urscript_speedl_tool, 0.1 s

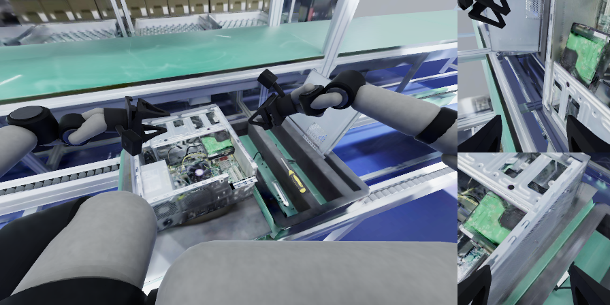R 88 344 491, -68 61 41, 51 0 86, 60. L -174 306 407, 82 37 44, -34 93 -16, 48. Base. Camera 693, 0 72 69, 100 0 0

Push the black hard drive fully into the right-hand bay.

speedl(in_tool([0.000, 0.000, 0.000, 0.00, 0.00, 0.00]), a=5) # right
rq_move(86) # right
speedl(in_tool([0.003, 0.009, -0.001, 0.00, 0.00, 0.00]), a=5) # left
rq_move(116) # left
set_base([0.000, 0.000, 0.00])
